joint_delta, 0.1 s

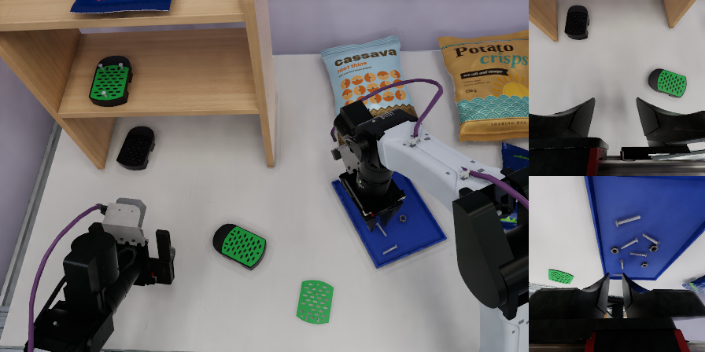R joints 26 120 87 -60 -1 0, 307 -151 43, -4 -1 -100, 44 -90 -1, 24. L joints -11 37 16 -15 -3 -3, 234 269 88, 81 -9 -58, -11 -99 0, 82. Camera -14 -12 852, 46 9 -88, 4 -100 -8

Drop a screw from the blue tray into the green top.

R484512491473500493499
